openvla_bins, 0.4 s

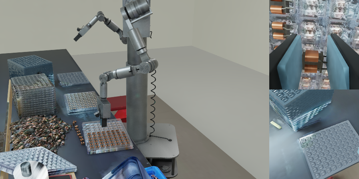R -479 -429 2581, -72 63 29, 5 -37 93, 82. L -185 204 1841, -3 96 29, -34 -28 90, 20. Base. Camera 885, 0 -94 -34

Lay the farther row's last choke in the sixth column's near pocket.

128 128 128 128 128 128 255 205 132 118 137 128 124 50 128 128 128
